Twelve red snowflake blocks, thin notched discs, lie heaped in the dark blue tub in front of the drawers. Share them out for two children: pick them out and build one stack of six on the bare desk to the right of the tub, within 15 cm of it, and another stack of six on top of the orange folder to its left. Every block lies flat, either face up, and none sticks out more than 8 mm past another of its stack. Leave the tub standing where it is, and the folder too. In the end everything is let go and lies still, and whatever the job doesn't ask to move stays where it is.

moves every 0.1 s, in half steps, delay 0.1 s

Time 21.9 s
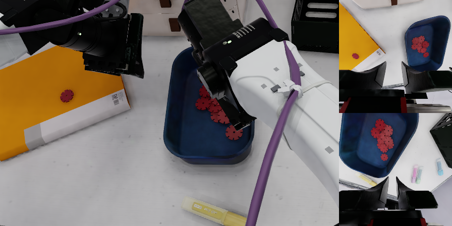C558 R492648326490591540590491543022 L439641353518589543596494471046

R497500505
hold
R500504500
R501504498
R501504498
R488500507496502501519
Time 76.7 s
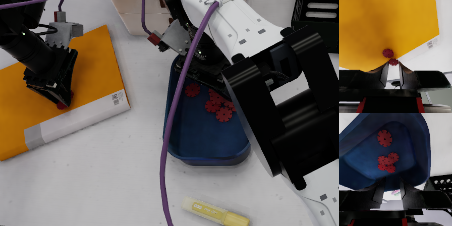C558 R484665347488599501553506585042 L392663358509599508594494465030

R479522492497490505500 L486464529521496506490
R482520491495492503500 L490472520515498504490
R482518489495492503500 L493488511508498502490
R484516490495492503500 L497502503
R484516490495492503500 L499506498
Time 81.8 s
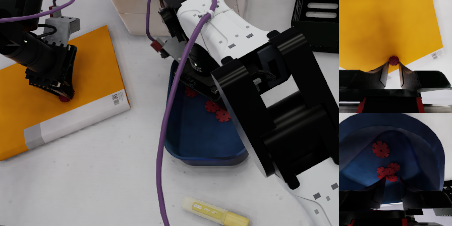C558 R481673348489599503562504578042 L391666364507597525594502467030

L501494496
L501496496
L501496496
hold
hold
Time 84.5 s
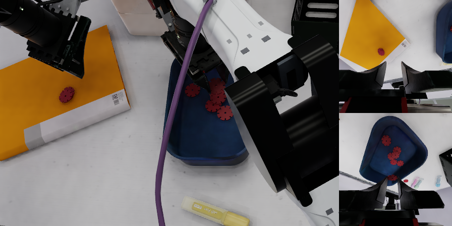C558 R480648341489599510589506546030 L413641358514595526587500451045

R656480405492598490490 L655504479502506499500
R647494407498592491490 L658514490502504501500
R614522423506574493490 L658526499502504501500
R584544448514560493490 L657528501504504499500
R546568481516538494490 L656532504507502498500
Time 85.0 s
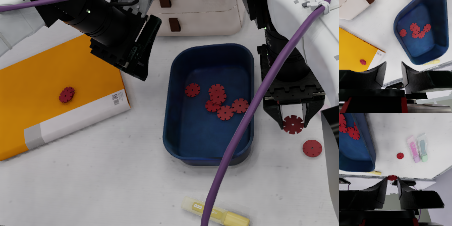C558 R509648318498600501600502491030 L447639352523594526579498439045

R523582508516524496490 L655536508507502496500
R511568528518514496490 L620574516
R511554536519512497490 L582610520501494502500
R514538535516510496490 L534632521497490510500
R517530529511510497490 L518632526500490508500
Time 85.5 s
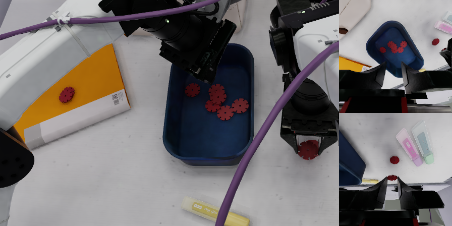C558 R513662315499600504598502480030 L473646350529592526574496433045

R517518523507508496490 L510618525499490510500
R514512516505506495490 L508604523499492510500
R511506513503506495490 L509582521502494507500
R510506509502506494490 L508566517503494505500
R511504507502506494490 L507548514503494503500
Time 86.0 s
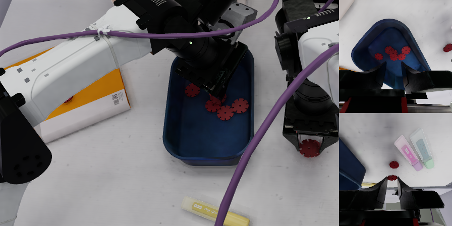C558 R514665317499600507598503478030 L474661350524594524575497434045

R511504507502504494490 L505540514503494503500
R511504507502504494490 L501540513503494505500
R509502505 L499540510503494505500
R505500503 L497540510502494507500
L497540510502494507500
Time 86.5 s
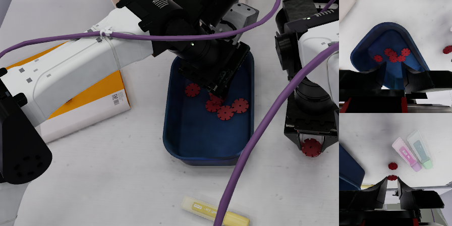C558 R515665318501600508597500476030 L475662351525594525575497434045

L499534510501496504500
L498528508
L499516504
L497504503
L499496502
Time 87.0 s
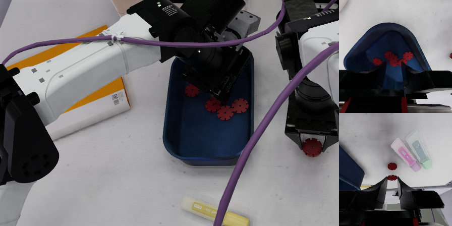C558 R515665318502600508597500476030 L475667352522594525577499436045

hold
L498496501
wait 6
R500508515501498498490 L498504501498498499500
R502516525500498494490 L495512505
R502518523498498493490 L495516505
R502514515500498494490 L497522503
R505514505 L499522504
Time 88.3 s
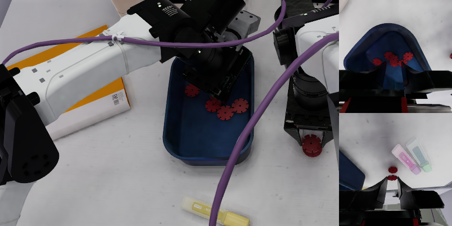C558 R515668320503600507597498476030 L475667352522594526577499436045

R503516503 L498522506
R502522501 L498518506
R503528497 L499518504
R503528490 L498514506
R504526486 L498512506
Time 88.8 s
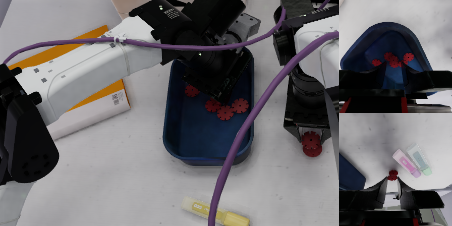C558 R515669322504600509597498475030 L475668352522594526577499436045

R503520488 L499514504
R503516488 L499514504
R504514486 L497512503
R504514485 L497510503
R504514485 L499506502
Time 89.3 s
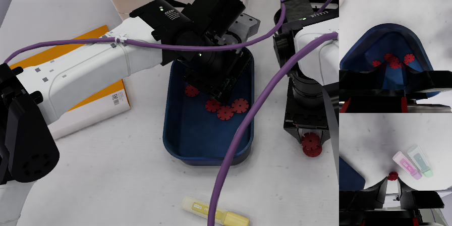C558 R515671323504600509597499475030 L475669352522594526577499436045

R504512486
R500506492
hold
hold
hold
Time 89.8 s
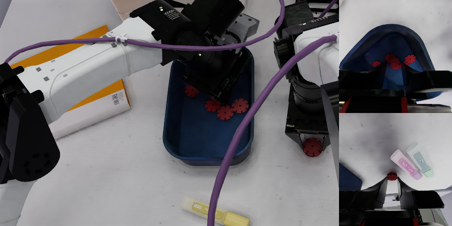C558 R516672321505600507597497476030 L475670353522594526577499436045

hold
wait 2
R500498500499500502514 L501500498498500501477
R500496500499500502513 L501500498498500501477
R500492500500500500511 L501500498498500501483
R500486500 L498498499499500502493
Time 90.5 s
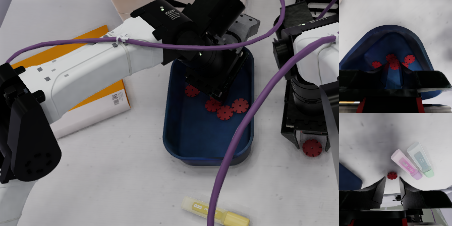C558 R516672321505600507597497476042 L475670353523594525577498436030

R499474502500496500500 L498482499502498499493
R499462504502494501500 L498464499503498497493
R498432506501482502500 L499424496506496493490
R497406510503472503500 L500382494508494492490
R495376509505458503500 L480336499512488487490
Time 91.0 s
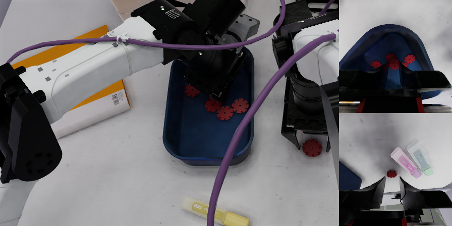C558 R516670320505600505598496479042 L474670352522595524578498437030

R493356504505446503500 L464292511520484480490
R491346494503434505500 L411310516516480486490
R493346488500426506500 L368342523512478493490
R463384498497418505500 L328404524503476503490
R435420512495412505500 L312456520495476511490
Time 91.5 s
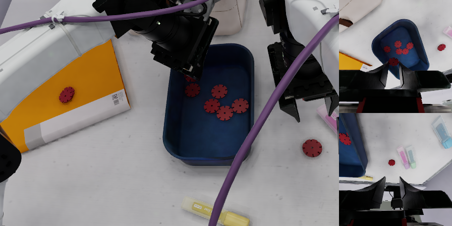C558 R515647325503599512599496510042 L464646354524592530583496445030

R403458528495408505500 L316480513497480510490
R390490539490408506500 L324480509503486505490
R393502544490410506500 L330468508509488498490
R395500551492412506500 L337456521519490493490
R395492553500412508500 L341456528521492491490
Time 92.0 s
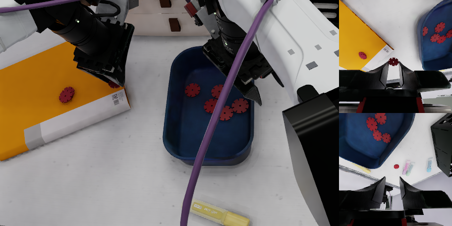C558 R498642333497599510580496560042 L426647355511596525592500462030

R393488552502414509500 L342466526519496493490
R434498561504428509500 L357486524516500494490
R476508574504440509500 L371504519514504493490
R508546546498444506500 L414528510514512495490
R522576518493442502500 L452542508516516496490
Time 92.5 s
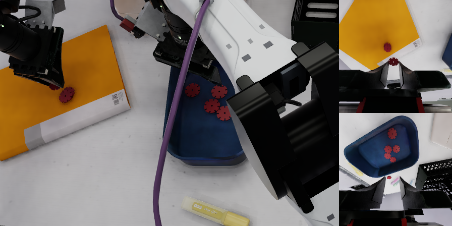C558 R482644345491599510545495589042 L394648358509595529596499473030

R516592494491446504500 L485538510518518496490
R500584494496452507500 L502528517518516494490
R484556506507464514500 L502510523520510495490
R474540512512474518500 L501504521518506496490
R472522511512482518500 L498500514513504497490
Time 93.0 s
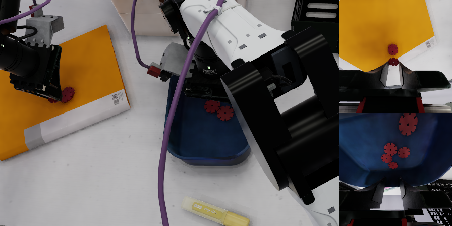C558 R489666342495600497522504598042 L390658358512595529595498469030

R470508511512486516500 L497494510511504497490
R468492510512490516500 L498490508511504499490
R469484508510490515500 L499490504509506498490
R473476507508492515500 L499490502507506498490
R478470506508494515500 L499490502507506498490
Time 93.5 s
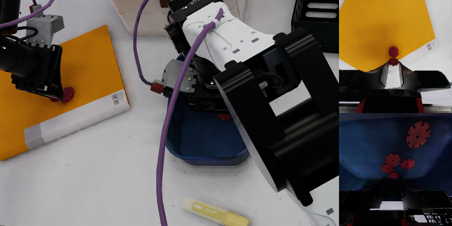C558 R488673342494600498516503599042 L389659359512594532595498469030

R480470505507496514500 L499488502507504498490
R481470503505496514500 L499486502506502500490
R480470505505496514500 L501484504506502500490
R481470503505496514500 L501486504
R482470504505496512500 L501492502
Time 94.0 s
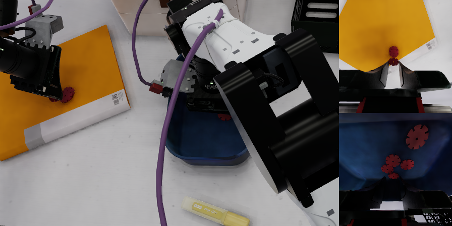C558 R487673342492600499515502599042 L389658359513593534594499467030

R489474503504498507500
R493486502
hold
R501506498
R502506501
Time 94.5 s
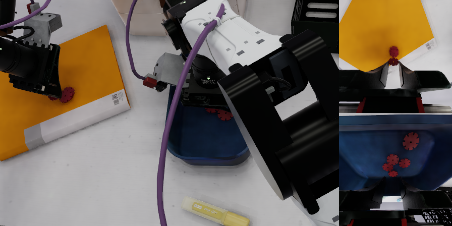C558 R484669343487599502513500599042 L389658360513593535594499466030

R502504501
R502504501
R502504501
R502504501
R502506499
R502506499
R502508499
R502508499
R508516500 L507510514
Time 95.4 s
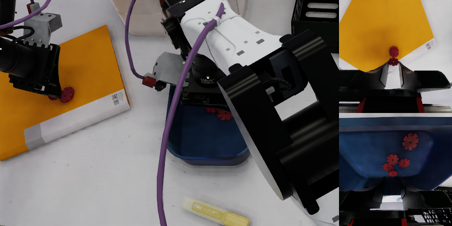C558 R484668343487599502513500599042 L389658360513593534594499466030

R514526504495502497500 L515520529498500501490
R515530504 L515520529
R514532504 L511520522
R510524503 L508522508
R507516504 L508522508
R507514504 L506526508
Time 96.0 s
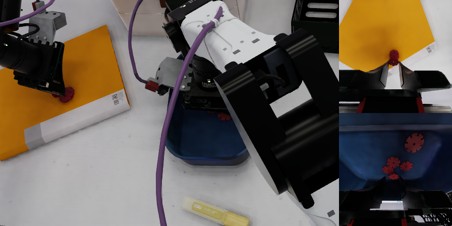C558 R485672343488599499513503599042 L390660362513593533594499466030

R510514503 L506532508
R510514503 L505534503
R510514501 L504536499
R510514501 L505532495
R508510500 L503530495
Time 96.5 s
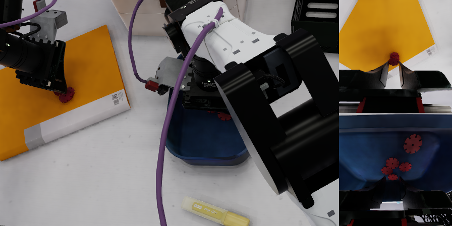C558 R485673343488599500513502599042 L390661364514593535594499466030

R506506500 L503528495
R506506500 L503528495495498503490
R507506498 L503528495493498502490
R507506498 L503526495495498503490
R507506498 L499516496
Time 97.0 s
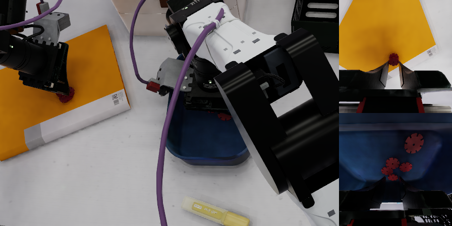C558 R485673343488599500513502599042 L391663364514593534594499466030

R507504498 L498504499
R507504498 L497496503
R505504497 L499494504
R505504497 L499494502
R505504497 L499496502
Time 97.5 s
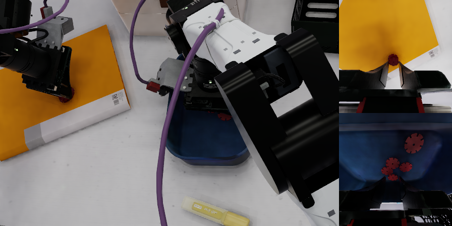C558 R485673343488599500513502599042 L391665363513594533594499467030

R505504497 L500496500
R505504497 L500496500
R505504497 L500496500
R505504497 L500496500
R505504497 L500496500
R507504498498502499480 L500494500500502500514
R505504497498502499480 L500494500500502500511
R503504495498502499485 L500488500500502500510
R500504492498500499493 L499482502
R494492492498504499493 L499466502500504500500
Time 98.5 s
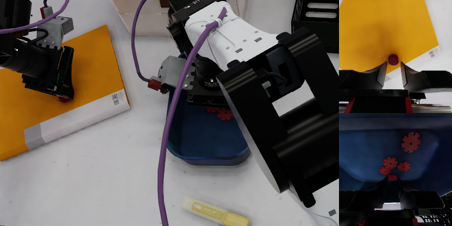C558 R485673344488599501513501599030 L391665363512594533594499467041

R488478493498508499493 L499450502502506501500
R479446494498524499490 L498412506502516501500
R470414496498540499490 L496382507504524501500
R460374504500564500490 L518358503504540501500
R455348505502582501490 L540352490499552502500
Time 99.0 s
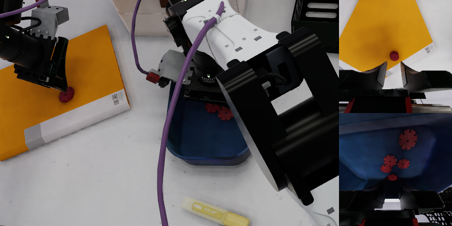C558 R485669344489599501524502597030 L391655365513594532593500462041

R488350476500600500490 L590398472495564503500
R521366444494612498490 L633446459491574504500
R570410409490620499490 L660494452484578504500
R594422403496624499490 L665512457484580506500
R614430406506626500490 L659518472486578507500
